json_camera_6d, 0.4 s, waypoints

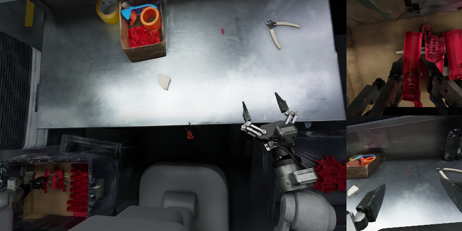R 243 -48 580, -19 -90 40, 95 -27 -14, 88. L -744 361 1199, 6 -11 99, 100 9 -5, 26. Camera 781, -20 -11 -97
{"right": {"position": [0.243, -0.048, 0.580], "rotation": [-0.236, -0.355, -0.905, 0.953, -0.267, -0.144], "gripper": 0.088}, "left": {"position": [-0.744, 0.361, 1.199], "rotation": [0.080, -0.991, -0.110, 0.995, 0.086, -0.048], "gripper": 0.026}}

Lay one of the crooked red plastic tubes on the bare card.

{"right": {"position": [0.243, -0.048, 0.580], "rotation": [-0.236, -0.355, -0.905, 0.953, -0.267, -0.144], "gripper": 0.088}, "left": {"position": [-0.751, 0.356, 1.176], "rotation": [0.082, -0.991, -0.102, 0.996, 0.086, -0.040], "gripper": 0.016}}
